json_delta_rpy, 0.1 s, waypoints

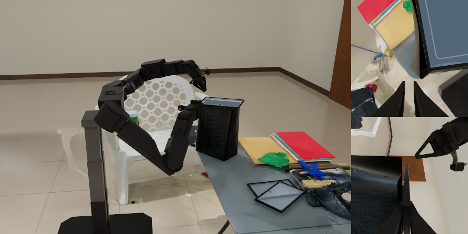R 603 101 346, 51 86 2, -4 0 100, 10. L 646 272 388, 52 -17 -83, -58 -79 -20, 13. Base. Camera 270 -1754 958, 9 93 -34, 100 -10 0

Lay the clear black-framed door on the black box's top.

{"right": {"position": {"x": -4.9, "y": 3.0, "z": -5.9}, "grip": 0.00}, "left": {"position": {"x": -1.0, "y": -0.3, "z": -0.1}, "grip": 0.15}, "base": {"forward": -0.5, "left": -0.1, "turn_left": 0.0}}
